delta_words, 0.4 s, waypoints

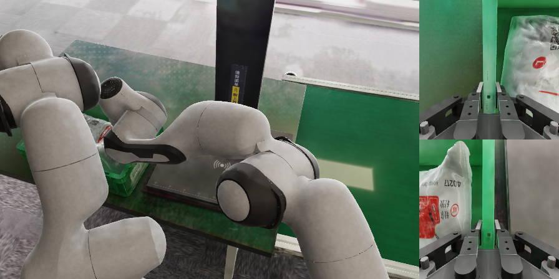R -223 834 675, 6 97 22, 95 1 -32, 16. L -588 838 798, 1 100 -1, 95 -1 -32, 15. Camera 939, 0 76 65, 100 0 0

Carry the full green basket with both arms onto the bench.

R right 1 down 3 tipaway 0 open 17 L right 1 down 1 away 3 tipaway 0 open 17
